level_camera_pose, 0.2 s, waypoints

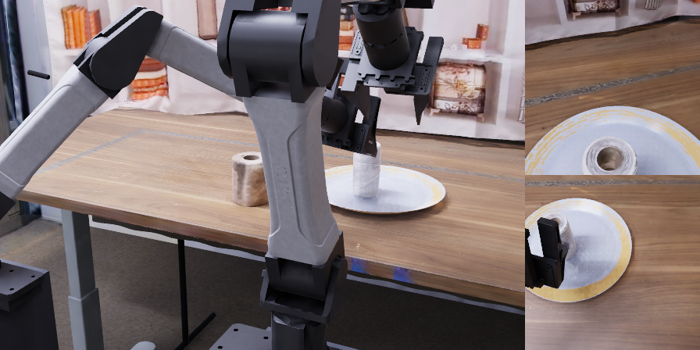R 188 237 931, 32 70 64, 90 -1 -44, 74. L 168 356 1150, 63 36 69, 73 0 -68, 74. Camera 460, 0 33 94, 100 0 0
R547559483532570564590499456074 L542589537563536569573500432074

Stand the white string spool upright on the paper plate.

L534582530563536569574500433074
